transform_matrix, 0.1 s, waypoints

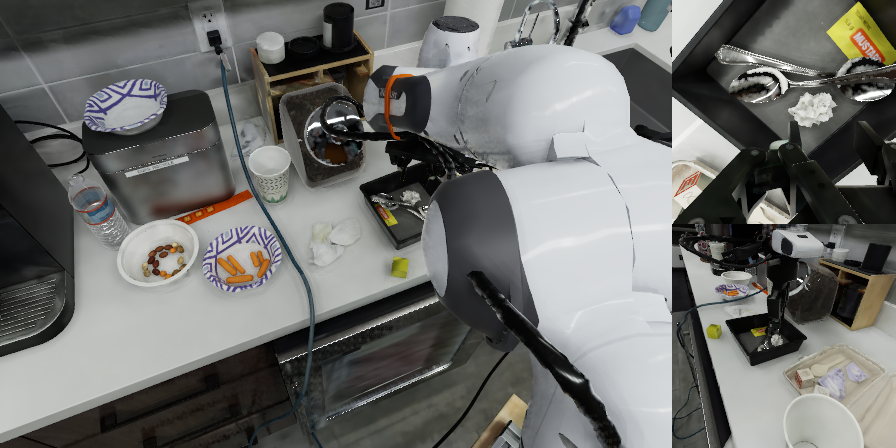R 505 -437 83, 3 0 -100, 89 46 2, 45. Camera 165 112 759, 43 -41 -80, -68 -73 0
matrix: -0.462 0.887 0.029 0.505 0.887 0.462 -0.003 -0.437 -0.016 0.024 -1.000 0.083; gripper: 0.045

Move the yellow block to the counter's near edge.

matrix: -0.465 0.885 -0.004 0.446 0.885 0.465 -0.002 -0.354 0.000 -0.004 -1.000 0.083; gripper: 0.046
